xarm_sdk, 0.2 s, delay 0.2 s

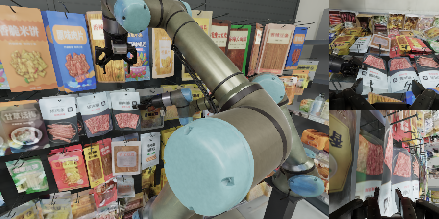R 505 380 1008, 51 82 -26, -85 53 0, 31. L 307 485 1229, 51 1 -86, -2 100 0, 88. Camera -380 558 1317, 87 -35 -35, -38 -93 0
right.set_servo_cartesian([505.0, 379.9, 1007.5, -179.7, 75.2, -121.7])
right.set_gripper_position(300)
left.set_servo_cartesian([307.0, 485.5, 1228.6, 180.0, 31.0, -179.0])
left.set_gripper_position(849)

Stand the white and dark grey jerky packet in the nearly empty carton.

right.set_servo_cartesian([499.9, 383.9, 1006.4, -180.1, 75.3, -119.3])
right.set_gripper_position(235)
left.set_servo_cartesian([307.0, 485.5, 1228.5, 180.0, 31.0, -178.9])
left.set_gripper_position(850)
